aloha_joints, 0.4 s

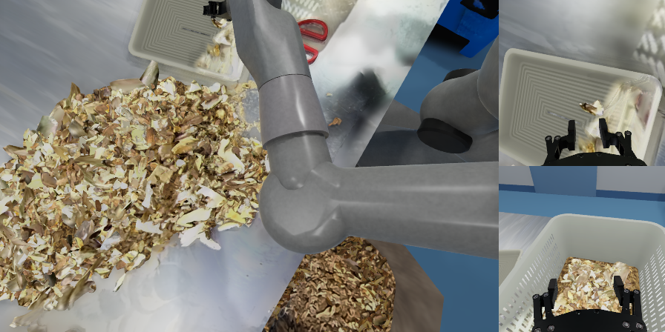R joints -6 12 34 -125 1 48 49, 459 -337 312, 93 25 -29, 26 -97 1, 71. L joints -58 23 77 -76 -33 57 -8, 550 57 72, 47 -15 -87, -80 -48 -35, 30. Camera 298 376 768, 4 -7 -100, -86 -50 1
[-1.007, 0.395, 1.350, -1.330, -0.580, 1.002, -0.141, 0.43, -0.106, 0.209, 0.594, -2.188, 0.021, 0.839, 0.854, 1.00]

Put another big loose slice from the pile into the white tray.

[-1.059, 0.442, 1.387, -1.398, -0.675, 1.022, -0.096, 0.43, -0.106, 0.209, 0.594, -2.188, 0.021, 0.839, 0.854, 1.00]
